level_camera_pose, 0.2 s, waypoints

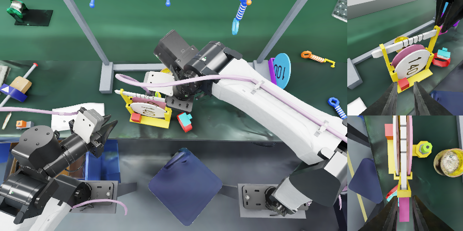R -10 536 217, -30 95 9, 19 -3 98, 17. L -185 527 151, 57 43 70, 77 1 -64, 20. Camera 715, -1 95 30, 100 2 0
R497634304470595509519497598017 L454632288557543570577501436020

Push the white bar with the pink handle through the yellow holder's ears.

R498634304470595509519496598027
